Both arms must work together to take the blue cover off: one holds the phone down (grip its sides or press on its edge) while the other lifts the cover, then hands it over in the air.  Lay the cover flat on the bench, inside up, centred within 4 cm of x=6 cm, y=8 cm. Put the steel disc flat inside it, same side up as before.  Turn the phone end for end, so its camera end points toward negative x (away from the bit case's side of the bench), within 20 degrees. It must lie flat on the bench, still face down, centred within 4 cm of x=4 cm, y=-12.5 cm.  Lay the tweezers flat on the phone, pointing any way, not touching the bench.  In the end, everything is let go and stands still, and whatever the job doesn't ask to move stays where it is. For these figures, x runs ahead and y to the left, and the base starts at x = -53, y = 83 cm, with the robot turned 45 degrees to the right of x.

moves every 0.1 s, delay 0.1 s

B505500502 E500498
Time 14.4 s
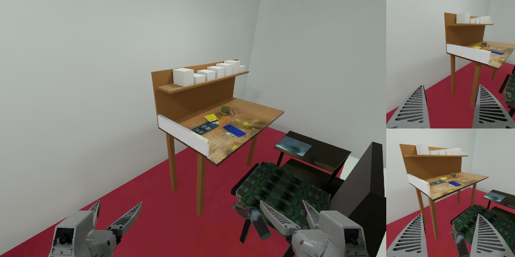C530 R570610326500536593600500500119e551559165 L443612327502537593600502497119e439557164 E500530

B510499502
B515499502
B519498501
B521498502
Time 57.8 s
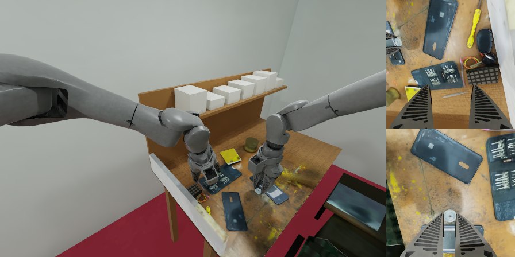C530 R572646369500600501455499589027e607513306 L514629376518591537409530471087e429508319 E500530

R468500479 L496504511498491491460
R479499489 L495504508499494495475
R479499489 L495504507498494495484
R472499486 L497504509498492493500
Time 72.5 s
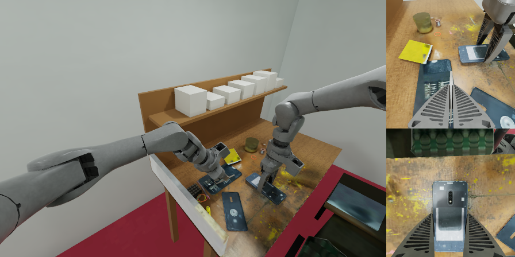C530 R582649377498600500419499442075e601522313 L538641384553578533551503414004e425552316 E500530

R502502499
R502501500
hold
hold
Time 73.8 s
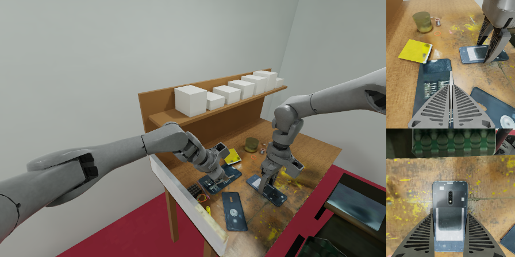C530 R583651376500600500419500441075e600523313 L538642384553578533551502414004e425552316 E500530

R498488500500500501520 L502500500
R498479501500500501505 L503500500
R508475502 L518499498
R518475502502501501500 L531499497
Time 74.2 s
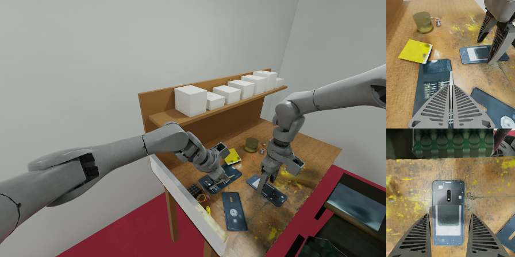C530 R582647376499600500420499441094e602521312 L539641384552578534551503414004e426552317 E500530

R515482502 L527499496
R521485503503500502500 L527499495
R529486503504500502500 L532499496
R535485504505501503500 L539499494
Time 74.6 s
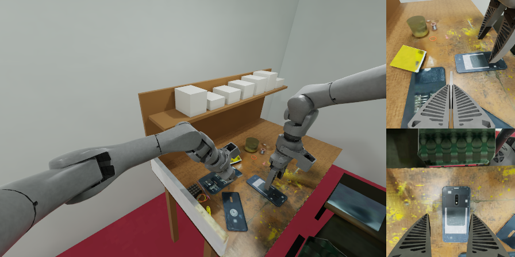C530 R591640376497600502419499441094e607517308 L550641384552578534551503414004e434553319 E500530

R521489503503500502500 L525499495
R521489504503500502500 L523500495
R527488503504500503500 L528501496
R535486504505501503500 L535501495
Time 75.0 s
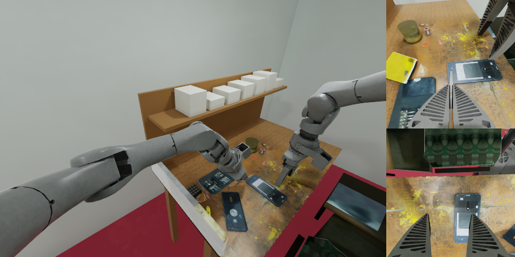C530 R601636377494600506420499441094e613514301 L560641383553578533551502414004e444553320 E500530

R521489504503501502500 L524499497
R521489505503500502500 L520501498
R527489504504500502500 L519504499
R528488504504501502500e513504483 L520505498
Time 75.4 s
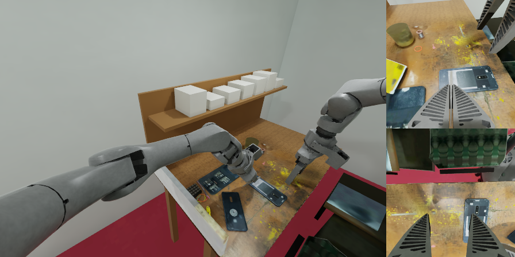C530 R612633377491599510420499441094e618514296 L570642382552579533551502414004e453552320 E500530

R522489504503501502500 L517503498
R513493503503501502500 L511502498
R505496503 L511502499
R501498502 L512503499
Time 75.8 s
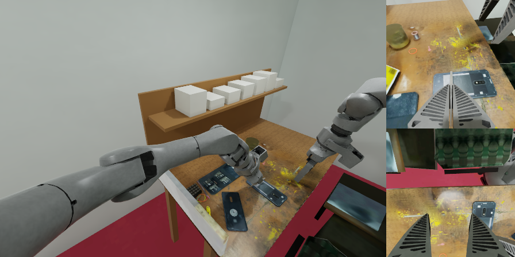C530 R619630378489598514419499441094e621515291 L575643381552578533551502414004e459552319 E500530

R500499502 L513503498
L511502498
L509502499
L507501500
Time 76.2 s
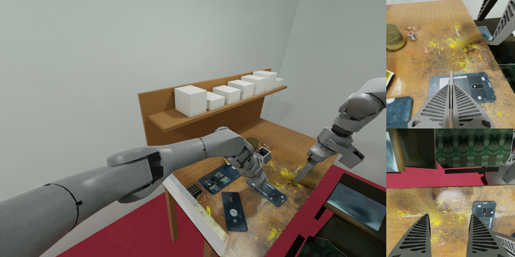C530 R619630378489598514419500441094e622515291 L579645381552578533551502414004e463551319 E500530

L506501499
L506501499
L507502499
L506501499
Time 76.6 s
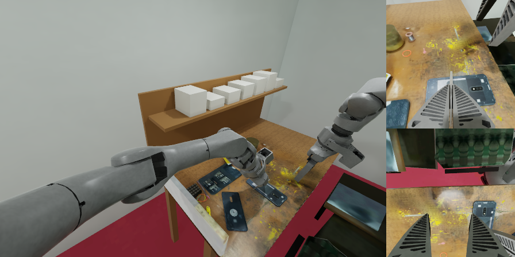C530 R619629378489598515419500441094e622515291 L581645381552578533551502414004e466551318 E500530

L504500500
hold
hold
hold
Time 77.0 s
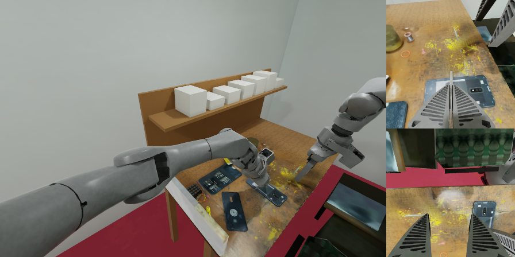C530 R619629378489598515419500441094e622515291 L582646381552578533551502414004e467551318 E500530

hold
L502503499
L503506499
L502506499
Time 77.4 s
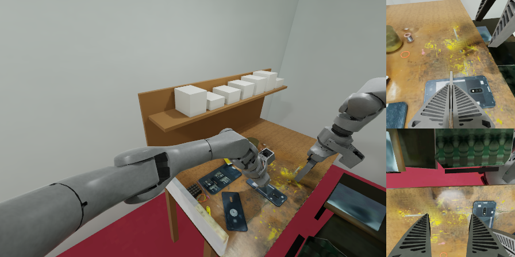C530 R619629378489598515419500441094e622515291 L582646381552578533551503414004e467551318 E500530

L502506498
L501504499499501500525
L500504498499501500525
L500501501500500500519
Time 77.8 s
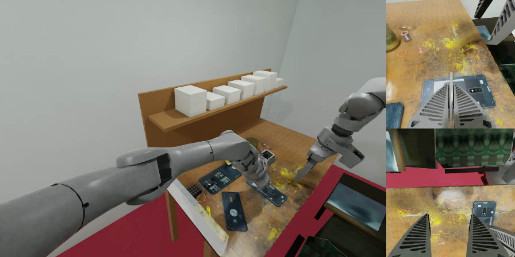C530 R619629378489598515419500441094e622515291 L583648380553579532550502413017e469551318 E500530

hold
L499495500
L498489499
L496480496
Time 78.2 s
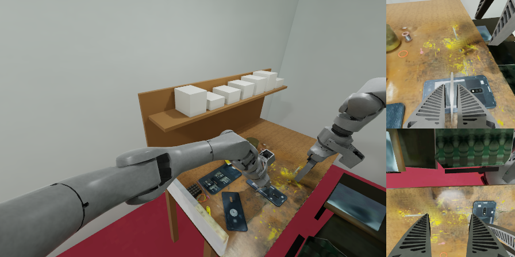C530 R619629378489598515419500441094e622515291 L583647381553578533550502414027e468551318 E500530

L493475495
L484477489500500500524
L475481484500500500524
L477491484499500501514
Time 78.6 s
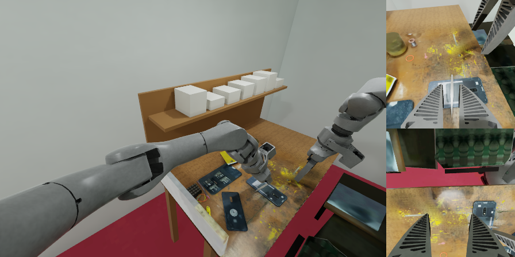C530 R619629378489598515419500441094e622515291 L579636378553578533551502414043e461551319 E500530

L476494484
L475492481
L474492481
L482497486e479499501
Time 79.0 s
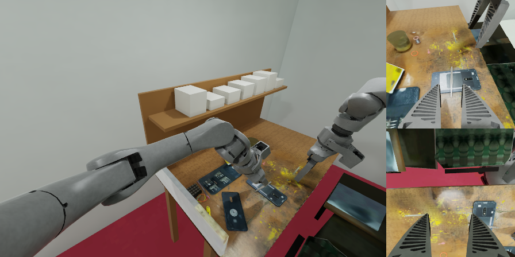C530 R619629378489598515419500441094e622515291 L570632372553578533551502414050e450555319 E500530

L481487484e477493502
L475469486
L482477491
L492496495
